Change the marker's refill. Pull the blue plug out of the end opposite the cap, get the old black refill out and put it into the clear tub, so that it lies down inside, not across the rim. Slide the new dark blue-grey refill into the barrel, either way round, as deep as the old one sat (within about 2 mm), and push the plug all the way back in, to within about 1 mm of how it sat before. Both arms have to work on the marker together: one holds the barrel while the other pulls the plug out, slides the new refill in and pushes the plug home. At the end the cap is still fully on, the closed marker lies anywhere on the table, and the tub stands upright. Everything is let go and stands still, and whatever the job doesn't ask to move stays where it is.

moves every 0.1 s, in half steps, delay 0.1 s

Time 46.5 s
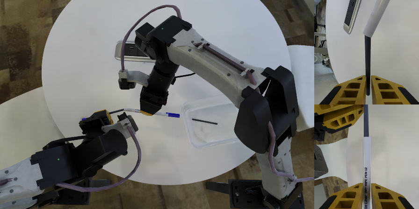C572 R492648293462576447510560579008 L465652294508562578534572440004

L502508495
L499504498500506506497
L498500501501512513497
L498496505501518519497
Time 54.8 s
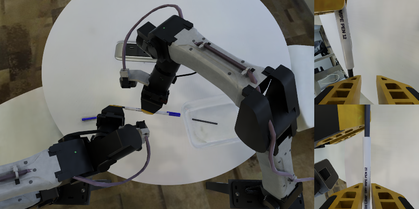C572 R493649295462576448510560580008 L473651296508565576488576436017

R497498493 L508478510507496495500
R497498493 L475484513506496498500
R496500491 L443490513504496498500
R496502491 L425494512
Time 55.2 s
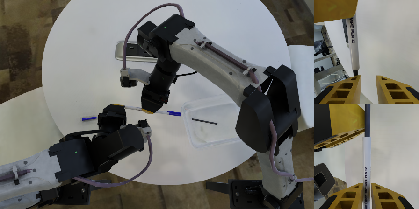C572 R493648295461576448510559580008 L474648297509563577491578437017

R497502493500506511494 L418518506484500509508
R503502503505516524494 L426550494462508518507
R507492512510524535494 L441564483447514518507
R510478513507528538494 L461554479443518508500
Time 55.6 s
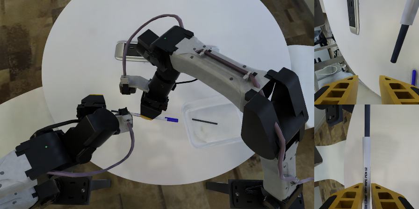C572 R491651291456574450506558581008 L460646301501566575496575434025

R511476517503530538494 L475542482444520499506
R513484516500530537494 L482542482443520498500
R512488513499530535494 L482550477439520499500
R513488512497530536494 L483552475438520497500
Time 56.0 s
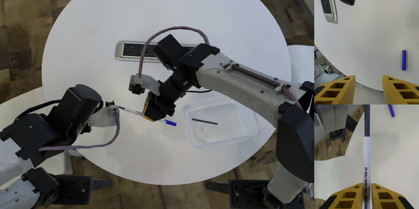C572 R492650292434565462501552586008 L451650302497582556495556417032

R513486512495530535494 L484552476441520494500
R516488513495530535494 L486552476442520491500
R515490511489524520494 L490550476444518491500
R515492509485516506494 L496544476451518490500
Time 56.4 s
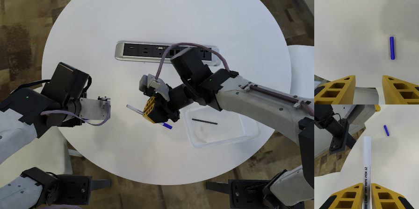C572 R492649292417550473500546589008 L444655302494595532494532405032

R509492518489512500494 L501538476459516489500
R505490524496510502494 L506528474469514489500
R505490524499510503494 L506526474473512487500
R506492526499508503494 L505524474473510487500
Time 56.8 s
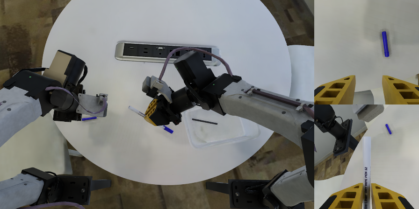C572 R493649291416548473502551586008 L441659302494598517491517402032

R506494519498506501494 L501526476471508488500
R503496512 L503526475469508489500
R500496506 L503526475469508489500
R498496505 L505524474474508489500
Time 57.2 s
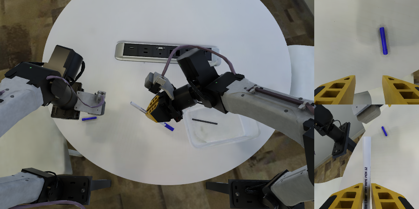C572 R493648293415547475504552585008 L439661302493599508491508401032

R498496505 L508518473479506487500
R498496505 L513514473484506487500
R498496505 L515512472486506486500
R497496503 L515514472486506486500
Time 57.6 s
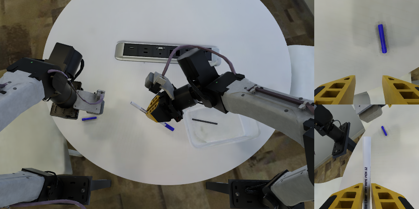C572 R494648293415547475504552585008 L438662303492600504490504401032

R497496503 L515514472486504486500
R497498503 L513514475488504487500
L511512478490502491500
L506512482491502495500
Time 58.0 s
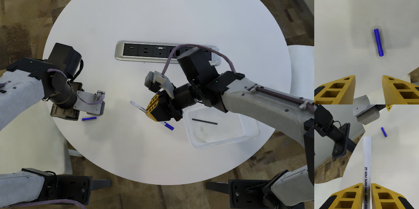C572 R493648293415547476504552585008 L440662301497600502489501401032

L502510484493500499500
L499510487
L497506493
L497502497
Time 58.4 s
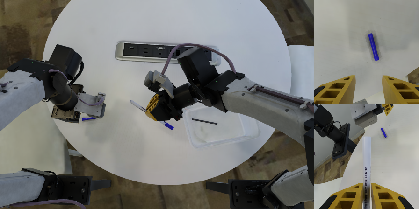C572 R493648294415547476504552586008 L440663299499600498488498401032

hold
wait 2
L497510493500484500500
L497520486500470500500
L497526482500456500500
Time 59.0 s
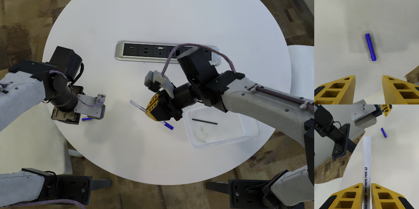C572 R493648294415547476504552586008 L440665298498600497490496401032

L499524487504450500500
L502524495506460500500
L503522503506474500500
L505512507506486500500
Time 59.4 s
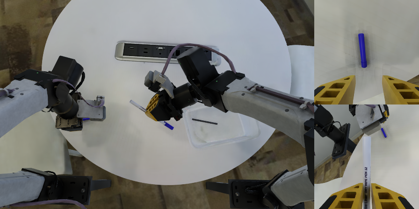C572 R493648294415547476504552586008 L439670294498600495510496401032

L504512505504494498500
L504514505
L504516505
L504516505
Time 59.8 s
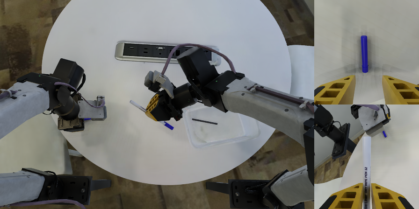C572 R493648294415547476504552586008 L439672295498600496513497401032

L504516505
L504514505
L504508505
L505504507
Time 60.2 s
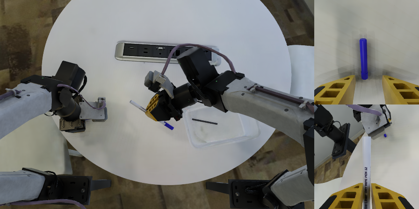C572 R493648294415547476504552585008 L439675294498600496513496401032

L505500507
L505500507
L505500507
L505500507
L505500507
L505500507
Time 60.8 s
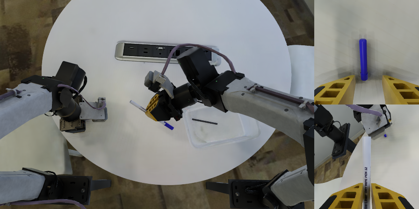C572 R493648294415547476504552585008 L439675294498600496514496401032

L505500507
L504500505
L503500503
hold
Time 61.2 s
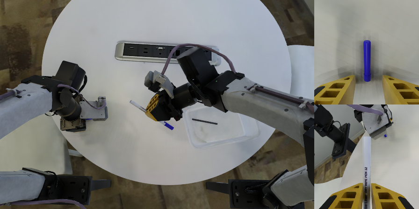C572 R493648294415547476504552585008 L439675295498600498514498401032

hold
L500500500500500500468
L500500500500500500468
L500500500500500500491
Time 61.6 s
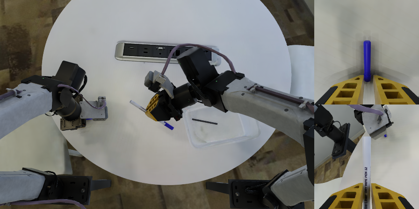C572 R493648294415547476504552585008 L439675295499600498515498401008

L500500500500500500495
L500500500500500500495
L500500500500500500495
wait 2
L500478500
L500454500
R499500498497494488494 L506438508518498497495
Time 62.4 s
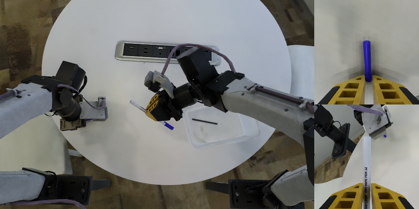C572 R493648294415547476504552585008 L439675293498600495515495401006

R497500499494488474494 L513426531542496491495
R492498508499482470494 L517424530554492489495
R488498513506478472494 L514438514551492492495
R489502511507476469494 L517450504547490494495
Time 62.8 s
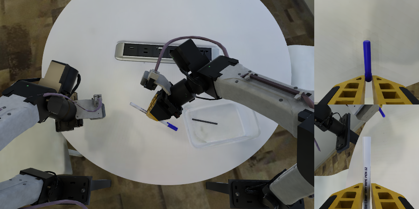C572 R494648292425556465508561579008 L441665296503599513517513402006

R490506508509474468494 L516452507548490495495
R493506509508474466494 L519454505548488495495
R493508509508474466494 L522458506550486495495
R496510510505474465494 L524464505550482495495
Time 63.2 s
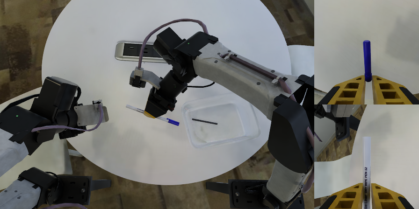C572 R493647293442567453510563577008 L446658296510592539519536409006

R497512508505474465494 L522468506550480495495
R497514510508480477494 L521470509550478495495
R499514509511488489494 L519472509552476494495
R504510505508492494494 L517476510545476494495
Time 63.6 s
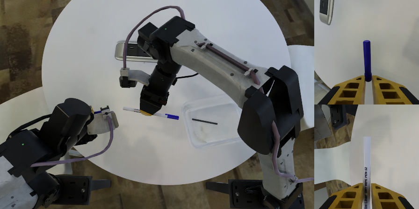C572 R492647293458573446511563577008 L455654295514578561523557421006

R504506500505496496494 L510478509537476496495
R504506500503496497494 L505478511532476498495
R504506498 L498480512525480498495
R504506498 L496486510518482501495
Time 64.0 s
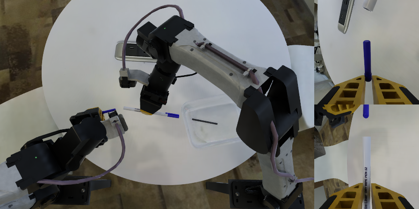C572 R492648294460575447510561579008 L461652295514566574529568433006

R502504499 L497486508513486501495
L503486507511490500495
L508482510510492498495
L512480508510492498495
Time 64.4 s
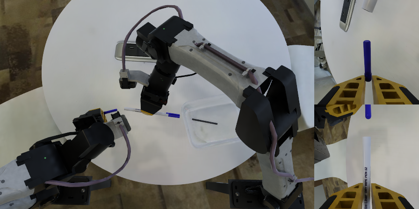C572 R492648294461576447510560579008 L461654295510565575530570435006

L515476509510492498495
L511470511511492495495
L509462516512494493495
L509460516512494493495
